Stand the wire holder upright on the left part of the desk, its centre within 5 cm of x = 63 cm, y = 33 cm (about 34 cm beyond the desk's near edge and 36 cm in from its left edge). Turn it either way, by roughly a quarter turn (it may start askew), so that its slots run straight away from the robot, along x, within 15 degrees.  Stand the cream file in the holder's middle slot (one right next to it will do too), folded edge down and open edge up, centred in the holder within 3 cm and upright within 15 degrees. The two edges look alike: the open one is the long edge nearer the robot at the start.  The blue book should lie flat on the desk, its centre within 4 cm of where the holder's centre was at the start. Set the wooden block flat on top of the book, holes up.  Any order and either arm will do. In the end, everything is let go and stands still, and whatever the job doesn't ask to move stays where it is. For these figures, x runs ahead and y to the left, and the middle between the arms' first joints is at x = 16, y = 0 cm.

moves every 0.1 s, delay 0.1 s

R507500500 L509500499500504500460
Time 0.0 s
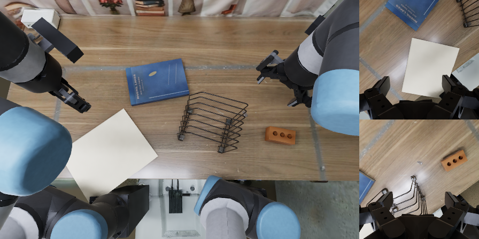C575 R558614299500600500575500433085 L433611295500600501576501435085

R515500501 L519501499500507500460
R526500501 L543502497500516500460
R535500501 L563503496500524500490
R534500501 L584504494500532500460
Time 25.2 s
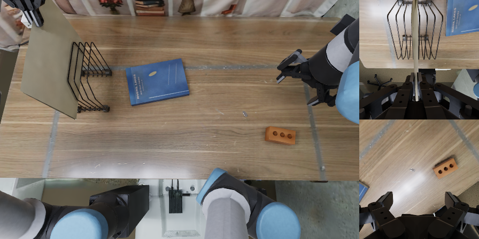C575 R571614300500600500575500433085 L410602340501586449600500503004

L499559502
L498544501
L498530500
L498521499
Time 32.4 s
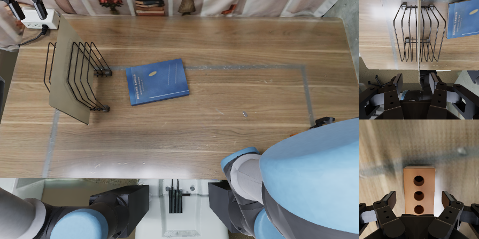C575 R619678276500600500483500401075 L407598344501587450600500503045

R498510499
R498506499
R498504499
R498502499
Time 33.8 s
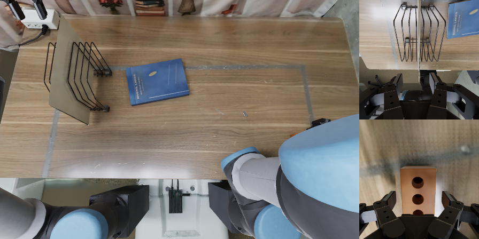C575 R618680276499600500483500401064 L407598344501587450600500503045

R500498500500500499460
R500499500500500499460
R500489500500500499460
R500480500500500500460
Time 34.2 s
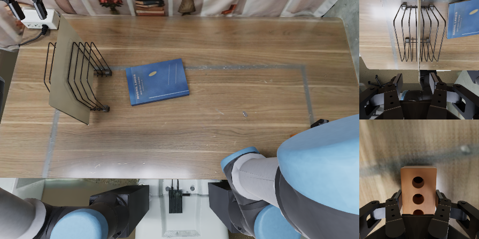C575 R618680276500600500483500401049 L407598344501587450600500503045

R498467501500503500490
R495456503500505500490
R477462511500509500490
R459471519500512500490
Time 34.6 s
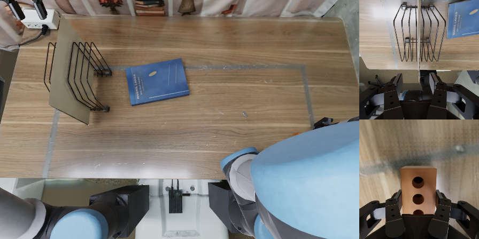C575 R617674276500600500481500402049 L407598344501587450600500503045

R436482529500515500490
R419490536500518500490
R406495540500520500490
R398498542500521500490
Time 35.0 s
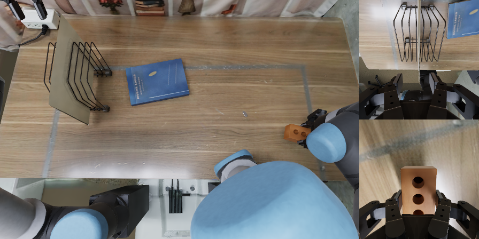C575 R604668283500600500469500405049 L407598344501587450600500503045

R394500543500521500490
R393500544500521500490
R392500544500522500490
R392500545500522500490
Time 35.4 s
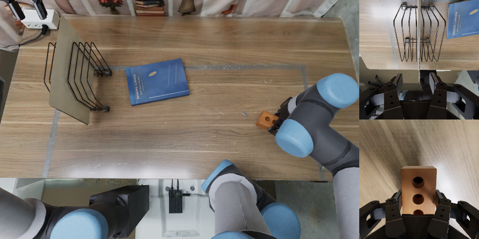C575 R579668293500600499453499412049 L407598344501587450600500503045

R392500545500522500490
R392500546500522500490
R391500546501521500490
R391500547501521500490
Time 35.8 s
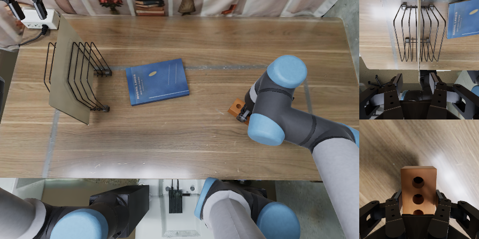C575 R554668304500600499438499422049 L407598344501587450600500503045

R391500547501521500490
R391500547500522500490
R390500547500522500490
R390500546500522500490
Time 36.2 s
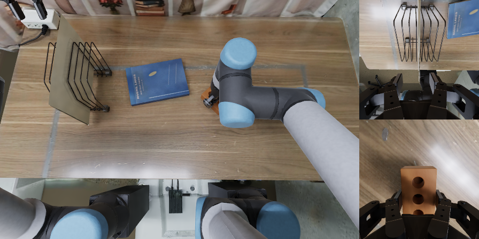C575 R528667316500600500425500434049 L407598344501587450600500503045

R390501546500522500490
R390501546500522500490
R395501544500521500490
R399501543500520500490
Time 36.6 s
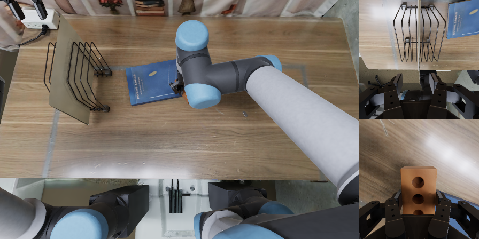C575 R502667327500600500414500449049 L407598344501587450600500503045

R415507535500516500490
R430512529500513500490
R453519520500509500490
R471523512500506500490
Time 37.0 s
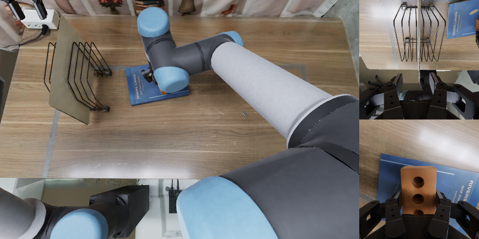C575 R481668336500600500407500462049 L407598344501587450600500503045

R484522507500503500490
R492518504
R496513503
R498508502
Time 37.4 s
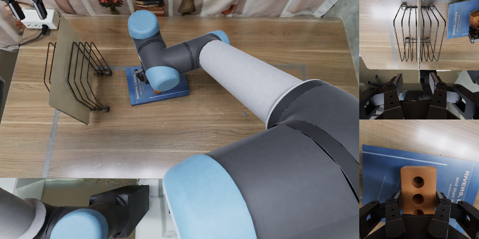C575 R476673338500600500406500465049 L407598344501587450600500503045

R499505502
R500503501
R500503501
R500502501
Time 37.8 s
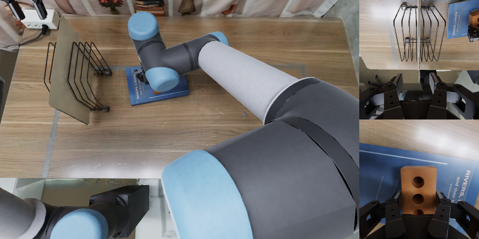C575 R475674339500600500406500466049 L407598344501587450600500503045

hold
hold
hold
hold
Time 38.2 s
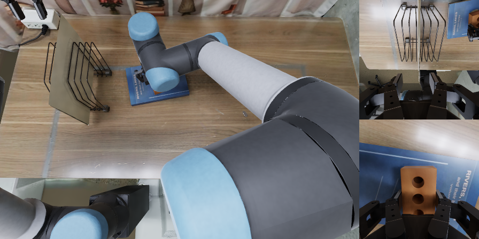C575 R475675339500600500406500466049 L407598344501587450600500503045

hold
R500499500500500500536
R500499500500500500536
R499491503500500500536
R498483505500501500536
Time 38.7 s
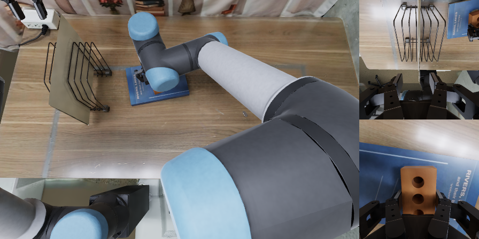C575 R475675339500600500406500466051 L407598344501587450600500503045

R488483522500503500533
R478485538500506500517
R466492558500510500500
R457499573500512500500
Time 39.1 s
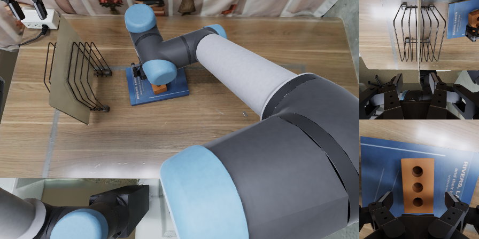C575 R473671344500600500405500468085 L407598344501587450600500503045

R457511571500512500500
R460521565500511500500
R471527546499508500500
R481530530499505500500
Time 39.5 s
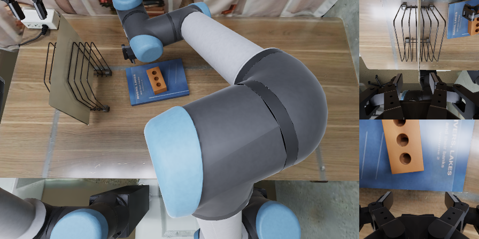C575 R462673362500600500402500478085 L407598344501587450600500503045

R489526516499503500500
R494521507
R496514503
R497509500
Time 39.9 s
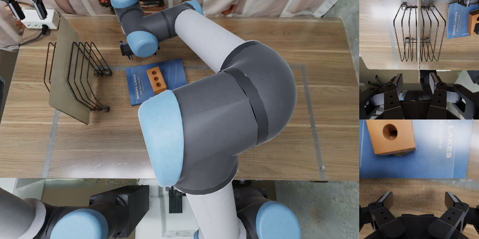C575 R460678366500600500402500480085 L407598344501587450600500503045

R498505499
R498503499
R499502499
R499502499
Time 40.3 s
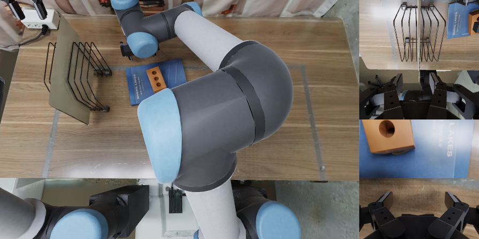C575 R460680366500600500402500480085 L407598344501587450600500503045

R499501499
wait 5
R500505499
R500510498
R501516494
R502521489
R504518483
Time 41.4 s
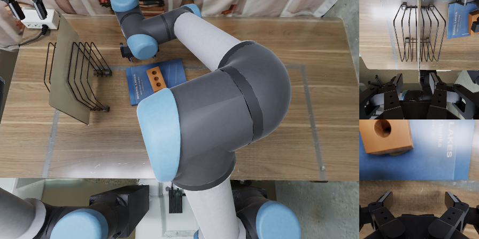C575 R460682366500600500402500480085 L407598344501587450600500503045

R505514478
R503508470500495500500
R500503464501490500500
R500500453501484500500
